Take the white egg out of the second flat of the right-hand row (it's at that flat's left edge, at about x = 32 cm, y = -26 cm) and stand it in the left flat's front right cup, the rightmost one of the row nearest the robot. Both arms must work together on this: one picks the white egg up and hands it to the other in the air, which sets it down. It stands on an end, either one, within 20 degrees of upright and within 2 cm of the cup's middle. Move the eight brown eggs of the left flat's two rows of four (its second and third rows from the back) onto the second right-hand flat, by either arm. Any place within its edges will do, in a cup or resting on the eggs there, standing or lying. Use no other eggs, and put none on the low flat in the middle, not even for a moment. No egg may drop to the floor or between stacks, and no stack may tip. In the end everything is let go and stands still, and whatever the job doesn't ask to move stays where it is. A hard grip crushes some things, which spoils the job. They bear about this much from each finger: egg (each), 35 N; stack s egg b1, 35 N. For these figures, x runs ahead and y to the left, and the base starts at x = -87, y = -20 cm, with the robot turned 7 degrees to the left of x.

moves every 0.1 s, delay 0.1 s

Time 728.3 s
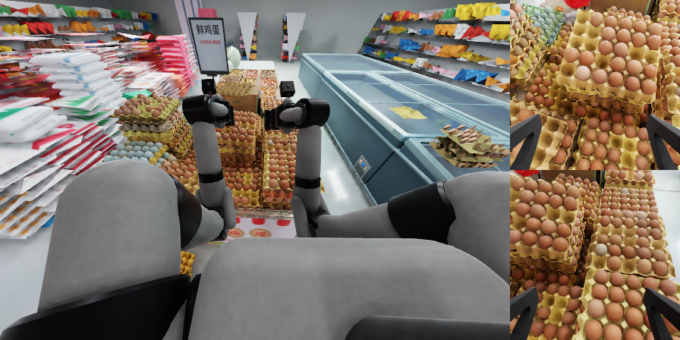C546 R526567383491550586599500510089e542592288 L463567387486550585599500516089e475592291

B519495498
B519495499
B519495499
B518495498
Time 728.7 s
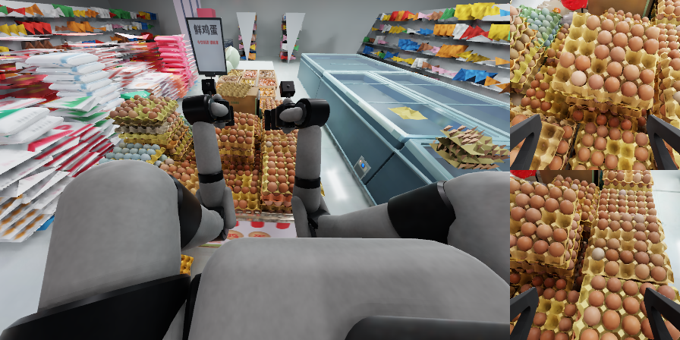C546 R526568381492550586600500509089e541593286 L464568386487550585599500515089e475593290

B518495498
B518495498
B518495498
B519495498
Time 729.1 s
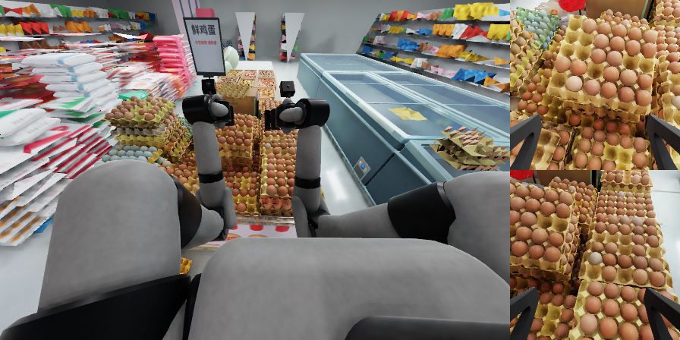C546 R523568383492550586600500510089e539594288 L461569388486550585599500516089e472594291

B519495498
B519495498
B519494498
B519494498
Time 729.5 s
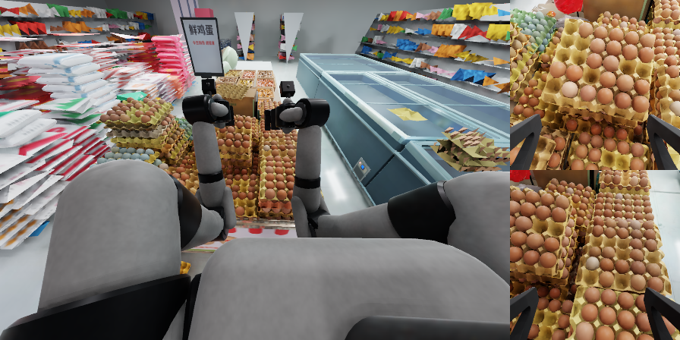C546 R524566384491550586599500511089e541591289 L462566388485550585599500517089e474591292

B518494498
B518495498
B518495498
B518495498
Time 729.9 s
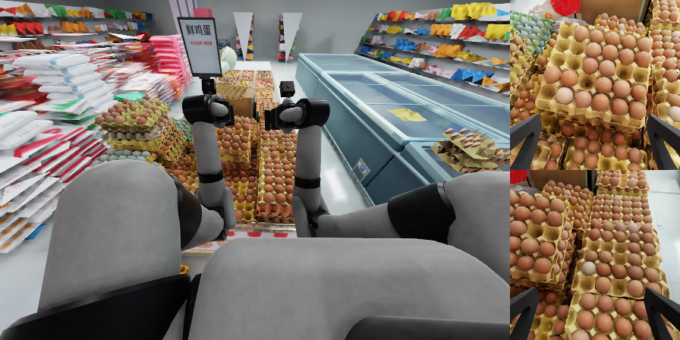C546 R522567383491550586599500510089e539592288 L460567387486550585599500516089e472592291

B519495499
B519495499
B519495498
B519495498
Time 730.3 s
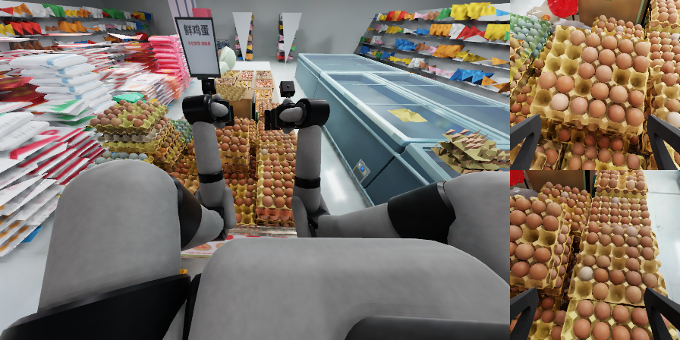C546 R524569377492550586600500510089e540594282 L462569382486550585599500516089e473594285

B519495498
B518495498
B518495498
B518495498
